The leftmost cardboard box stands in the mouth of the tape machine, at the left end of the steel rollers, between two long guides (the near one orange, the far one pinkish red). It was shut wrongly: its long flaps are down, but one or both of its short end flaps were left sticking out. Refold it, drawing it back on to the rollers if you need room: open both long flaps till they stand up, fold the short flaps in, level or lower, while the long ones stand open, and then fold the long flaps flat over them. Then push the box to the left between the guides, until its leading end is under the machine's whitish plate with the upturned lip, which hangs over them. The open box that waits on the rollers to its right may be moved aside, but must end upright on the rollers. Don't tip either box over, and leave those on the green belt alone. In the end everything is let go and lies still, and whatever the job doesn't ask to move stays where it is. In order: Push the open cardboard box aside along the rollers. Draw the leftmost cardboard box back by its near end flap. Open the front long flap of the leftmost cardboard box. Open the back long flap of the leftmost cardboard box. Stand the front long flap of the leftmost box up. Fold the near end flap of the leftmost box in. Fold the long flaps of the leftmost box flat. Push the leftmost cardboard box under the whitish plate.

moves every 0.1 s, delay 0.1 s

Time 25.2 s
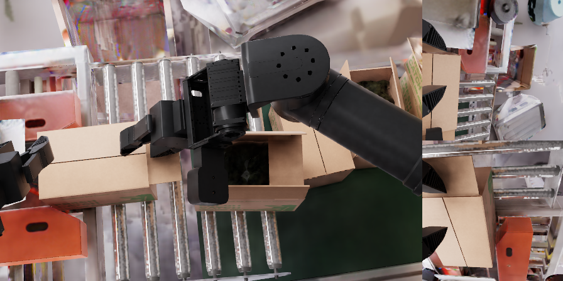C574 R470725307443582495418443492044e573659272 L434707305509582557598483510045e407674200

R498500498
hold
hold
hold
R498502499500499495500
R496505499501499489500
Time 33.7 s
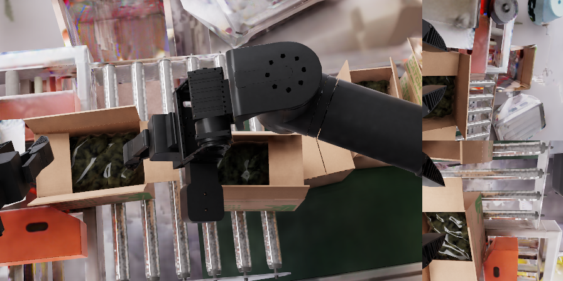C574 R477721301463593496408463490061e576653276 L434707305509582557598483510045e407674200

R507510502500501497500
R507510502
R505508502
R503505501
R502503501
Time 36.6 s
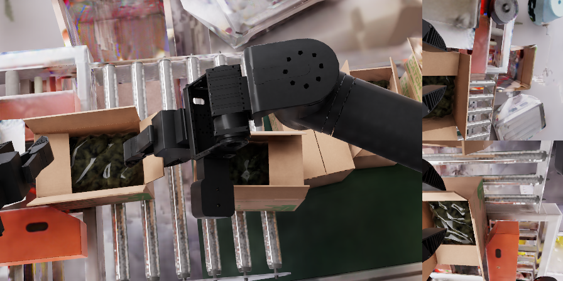C574 R473718301447584494416446490046e579654274 L434707304509582557598483510045e405672199

R486495505500500502487 Le496496499
R483500505500500501479 Le496496499
R484507505500500500484
R486514506500501500478
R488517506500501500485
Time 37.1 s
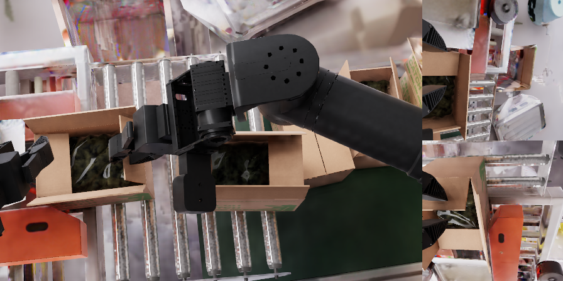C574 R464719303443582493419442491018e572654275 L434707304509582557598483510045e405671199

R493521505500500500482 L502503503500500503490
R496522505500500500488 L504505505500499506490
R499519505500500499495 L507506505500499506484
R500516504 L507506505499500506488
R500508503 L506506506499500506484
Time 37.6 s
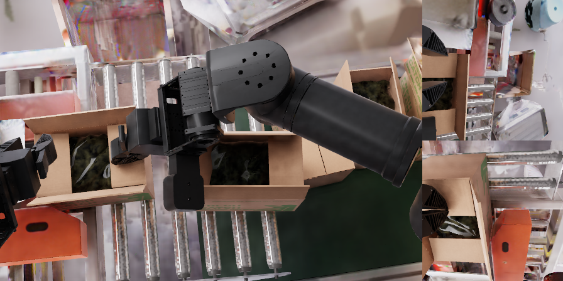C574 R462730305443582493419443490000e566655274 L435709306501583556599492511029e407673202

R500501503 L505506506500500506488
R499486502 L505506505499500506484
R500476501 L505506505499500506489
R500479503 L504504504500500504493
R500483501 L503503502500500503488
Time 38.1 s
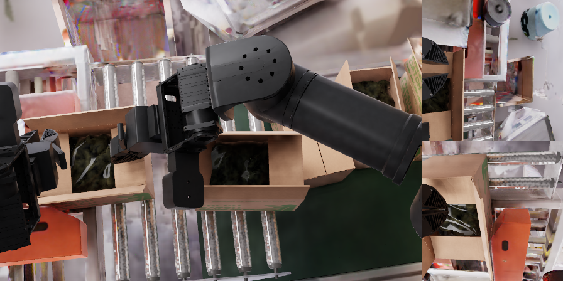C574 R462725305444582493418443490000e566654275 L438711309492583555599502511010e410674207

R501483498 L501503502500500502490
R501482499 L501503502499500502500e497496503
R500485499e509493504 L500502501e496495503
R500487500e507492504 L500501501
R501490500 L500502500500499501500
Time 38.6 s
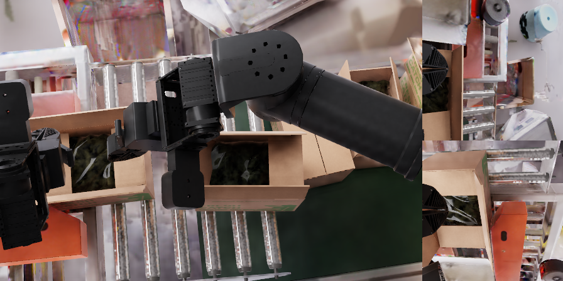C574 R462718304443582493418443491000e570653276 L438712310490583555599505511000e410673209

R502492500 L499502501
R501492500 L500502501500500501500
R500491500 L500502500
R500491501 L501502500
R500494501 Le496496502
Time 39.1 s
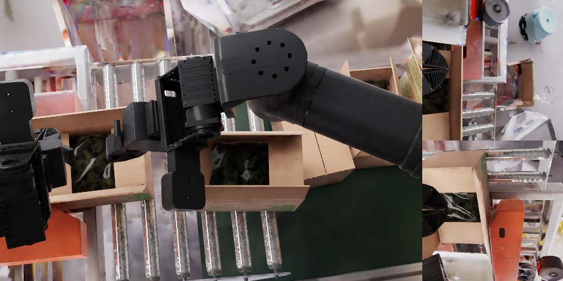C574 R462715303444582493418443490000e571651276 L438713310488583555599506512000e410673209

R501496502 Le495495502
R501497502
R501498502
R500498502
R500498502
R500498502
R500499502
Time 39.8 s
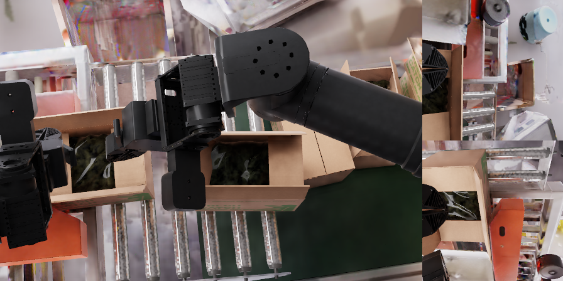C574 R462714303443582493418443490000e572651276 L438713310488583555599506512000e409673209

R500499501
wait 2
R502495486 L500496510
R505491472 L500492520
R504490462 L499489525500500501500
R502492472 L499493517
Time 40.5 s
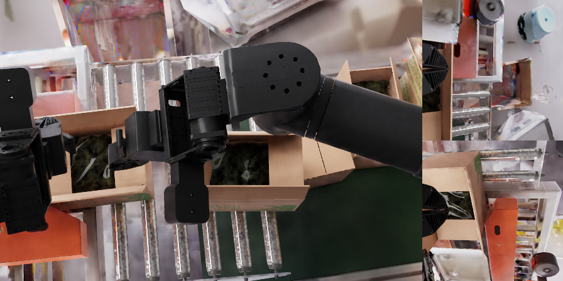C574 R464712297444582494418443491000e577653275 L438711315488583555599506512000e410671214

R501498471 L499498519
R503504467 L498503524
R502505469 L498502520
R501509480 L498506514
R501514487 L499512512
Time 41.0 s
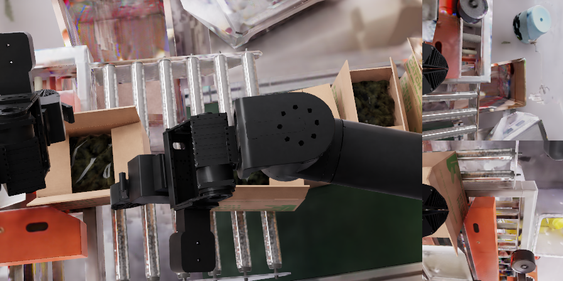C574 R465711284443582494419443491000e583657272 L437710325488583555599507512000e413669222

R501518494 L500515503
R501518501 L501515494
R499511516 L501511485
R497503524 L501505481
R496500527 L501504478
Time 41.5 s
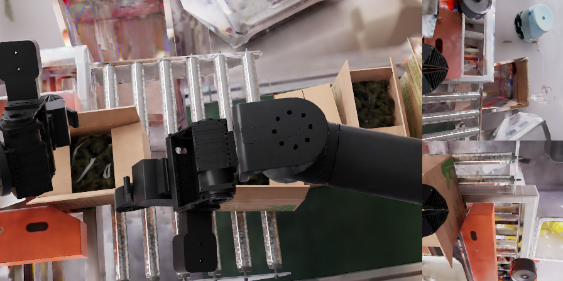C574 R466718286443582493418443490000e582658271 L438716324488583555599507511000e413671220

R497502524 L501506475
R497506519e489500502 L502511475
R498510517e488501501 L501513478
R497512513 L501514483
R498514511 L500515488
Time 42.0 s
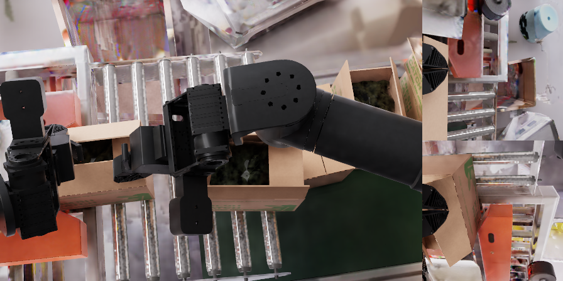C574 R464720297443582493419443491000e576656273 L439720313488583555599507512000e411673210

R499514507 L500514492
R500513504 L500513494
R499511501 L500512496
R499510500 L500512497
R499507499 L499508498
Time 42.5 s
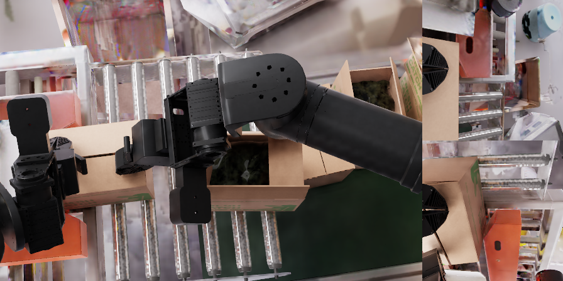C574 R464726300443582494419443491000e572656274 L440726310488582555599507512000e410674206

R499504498 L499504498
R496489498500500500520 L488481495500500500519
R494477500500500500520 L477461492500500500519
R497464508500499501540 L473448494501499501540
R503459514500500501539 L479445494501500501534
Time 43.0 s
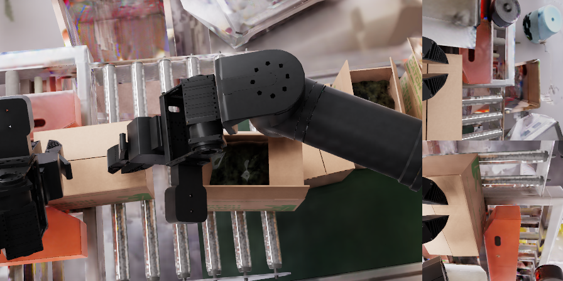C574 R463721301443582493418443491018e572655274 L435717307489583554599506511018e406671205

R503474511501500500528 L488467498501500501523
R500492503501500500513 L494488502501500501510
R500501498
R500501498
R500502499
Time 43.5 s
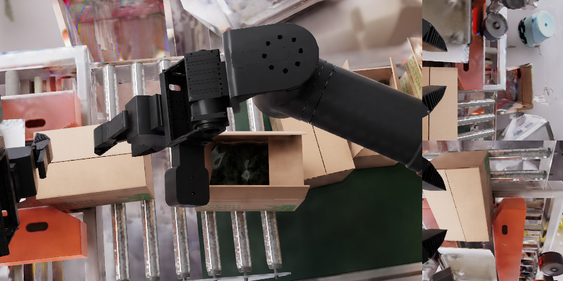C574 R464712304443582494419443491051e572651276 L431706306489583555599506511046e402667205

R500502499
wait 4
R503508502500498496524
R505516505501497492524
R504525506501499495518
R502532504500500499507
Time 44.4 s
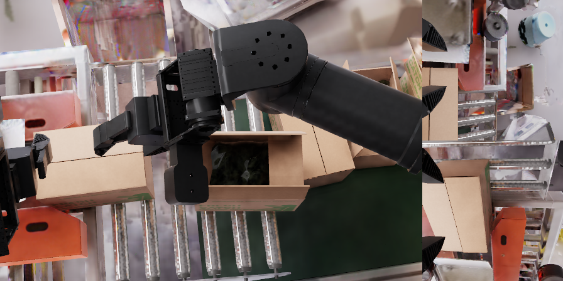C574 R465718306448585493415448488073e569651276 L431706306488583555599507511046e402667205

R503530501
R501527500
R499528500
R498524499
R497517499
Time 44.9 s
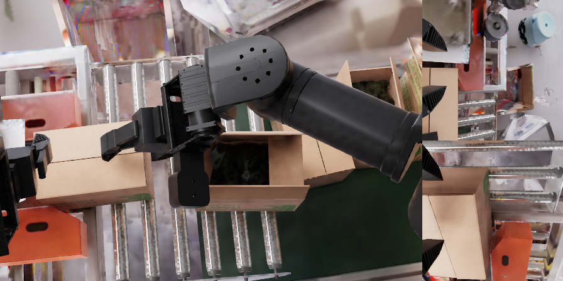C574 R465733306449586493415449489075e564654275 L431706306488583555599507511046e402667205

R493508500
R490503499500500501500
R486499498500500504500
R484498498500500505500
R478496496499500507500
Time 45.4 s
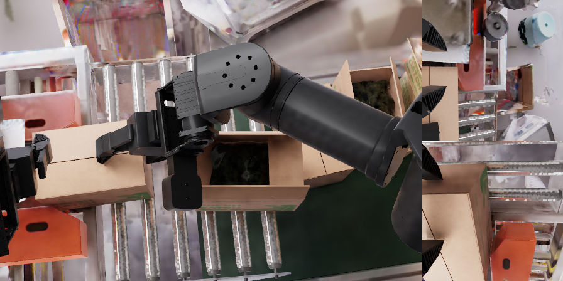C574 R462736306447585494416447489076e559655274 L431706306488583555599507511046e402667205

R474495495498500509500
R475496495499500507500
R476497495499500504500
R480496495
R484496496
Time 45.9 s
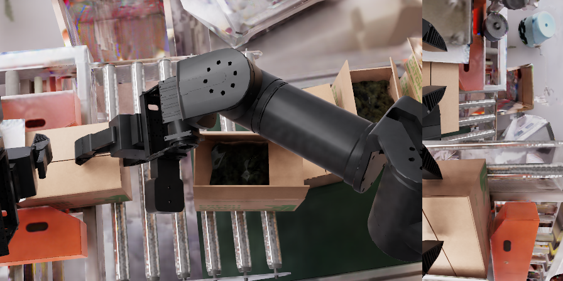C574 R452735305440579492421439490077e553655272 L431706306488583555599507511046e402667205

R488496497
R489496497
R497492497
R504487498
R511468500500500501508
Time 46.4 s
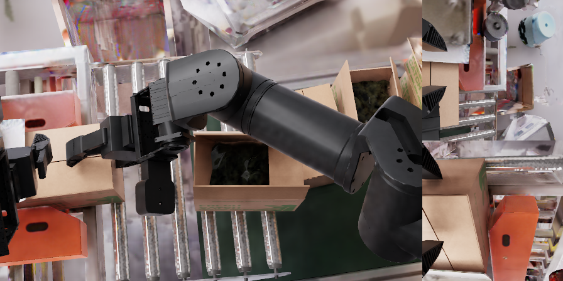C574 R450734304440579492421439490077e552654273 L431706306488583555599507511046e402667205

R517454502500501501508
R513443502500500502516
R509441501501499502513e529482511
R503462502501500502509e516486508
R501488502
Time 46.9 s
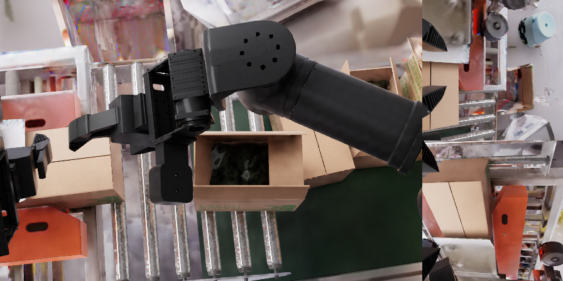C574 R457711305439579492422438491092e567650277 L431706306488583555599507511046e402667205

hold
hold
hold
hold
hold
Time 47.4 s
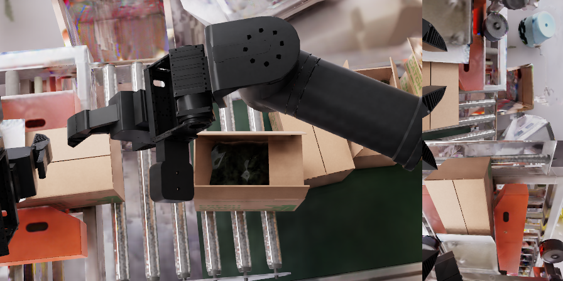C574 R457710305439579492422438491094e568649278 L431706306488583555599507511046e402667205

hold
hold
hold
hold
hold
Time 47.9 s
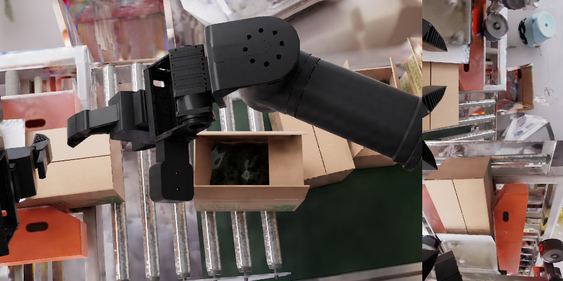C574 R457710305439579492422438491094e568649278 L431706306488583555599507511046e402667205

hold
hold
hold
hold
hold
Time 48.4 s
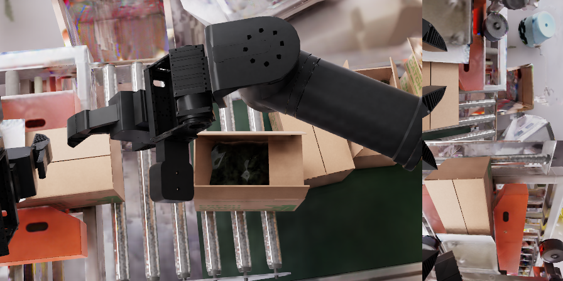C574 R457710305439579492422438491094e568649278 L431706306488583555599507511046e402667205

done
